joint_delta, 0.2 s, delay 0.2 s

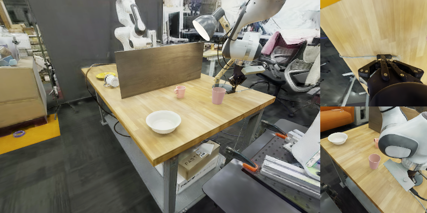R joints -22 41 -15 -112 31 156 -42, 499 -393 35, 12 -4 -99, 34 94 0, 0. Camera 23 566 436, 71 -52 -48, -60 -80 -2

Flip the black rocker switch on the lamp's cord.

R525446481457484490516540
